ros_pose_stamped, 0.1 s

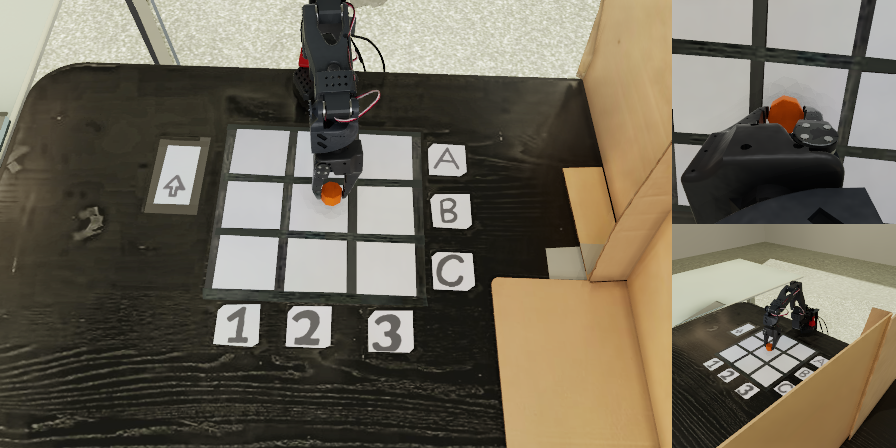R 225 37 43, 16 5 -99, 16 -99 -2, 29. Camera 744 71 795, -53 -3 -85, -10 99 3
pose: {position: {x: 0.2250, y: 0.0374, z: 0.0434}, orientation: {x: -0.993, y: -0.078, z: -0.082, w: 0.017}}
gripper: {position: 0.0294}

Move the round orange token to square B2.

pose: {position: {x: 0.2257, y: 0.0267, z: 0.0357}, orientation: {x: -0.994, y: -0.062, z: -0.090, w: 0.016}}
gripper: {position: 0.0173}
